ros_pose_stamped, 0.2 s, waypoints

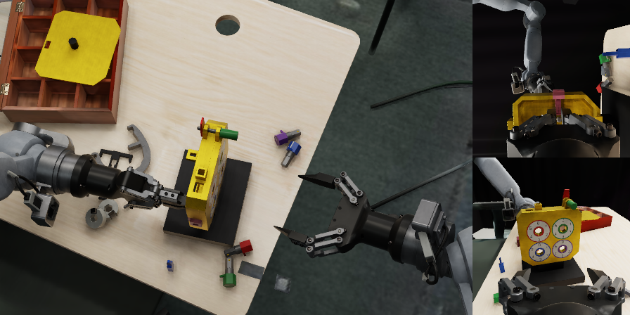R 418 81 117, 5 93 -36, 100 -5 0, 90. L 359 213 109, 15 -99 2, 1 -2 -100, 8. Camera 108 33 1015, 35 15 -92, 40 -92 0
right_pose: {position: {x: 0.4185, y: 0.0805, z: 0.1171}, orientation: {x: -0.597, y: -0.568, z: -0.410, w: 0.391}}
right_gripper: {position: 0.0898}
left_pose: {position: {x: 0.3595, y: 0.2125, z: 0.1090}, orientation: {x: -0.051, y: 0.699, z: -0.711, w: 0.054}}
left_gripper: {position: 0.0080}

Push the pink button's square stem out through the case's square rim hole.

right_pose: {position: {x: 0.4187, y: 0.0804, z: 0.1174}, orientation: {x: -0.598, y: -0.568, z: -0.410, w: 0.391}}
left_pose: {position: {x: 0.3607, y: 0.2119, z: 0.1079}, orientation: {x: -0.051, y: 0.699, z: -0.712, w: 0.048}}
left_gripper: {position: 0.0000}
